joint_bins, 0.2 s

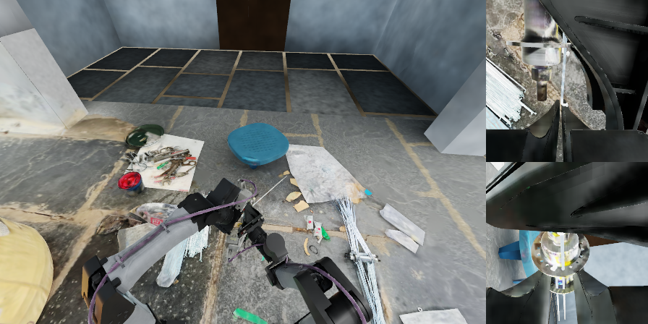R joints 29 90 22 76 -12 -86, 360 -49 221, 75 65 14, -7 -12 99, 22. L joints -40 94 90 -56 1 -1, 287 2 210, 38 -34 -86, -64 -77 2, 2. Camera -44 -53 876, 70 2 -71, 3 -100 0

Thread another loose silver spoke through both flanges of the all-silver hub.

128 128 128 128 128 128 0 128 128 128 128 128 128 6
